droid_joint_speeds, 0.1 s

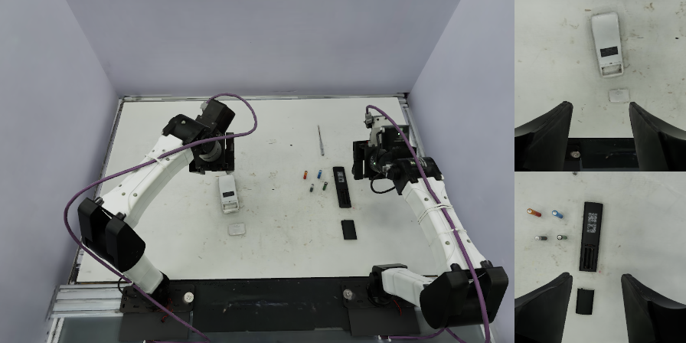R joints 4 67 60 -42 -1 -1, 302 -281 189, 67 7 -74, 10 -100 0, 52. L joints -33 93 93 -68 -12 -31, 299 138 206, 42 -1 -91, -1 -100 1, 65. Camera -170 19 950, 52 0 -85, -2 -100 -2

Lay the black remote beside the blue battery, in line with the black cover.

done
